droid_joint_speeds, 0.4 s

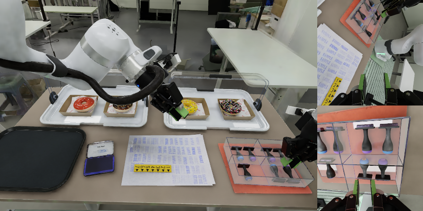R joints 25 -50 -41 -166 -20 117 14, 272 -426 79, -8 21 -97, -9 -97 -20, 24. L joints -23 0 -13 -121 -61 113 39, 340 -70 212, -41 -70 -58, -48 -37 79, 38. Camera -65 3 573, 78 -1 -63, 1 -100 3

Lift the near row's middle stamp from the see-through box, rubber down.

[0.04, 0.20, -0.12, -0.18, -0.07, 0.38, 0.00, 0.73, 0.00, 0.00, 0.00, 0.00, 0.00, 0.00, 0.00, 0.57]
